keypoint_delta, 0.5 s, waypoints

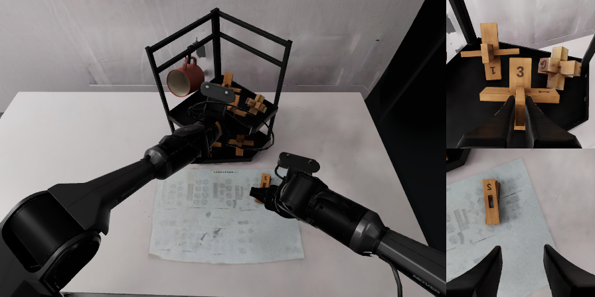R 143 563 235, 15 91 38, 95 -2 -32, 41. L 7 494 460, 32 47 82, 92 3 -38, 8. Camera 715, -1 82 57, 100 1 0

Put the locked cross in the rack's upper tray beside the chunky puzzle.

R499500501506501496497500498 L497499502491502503506502497
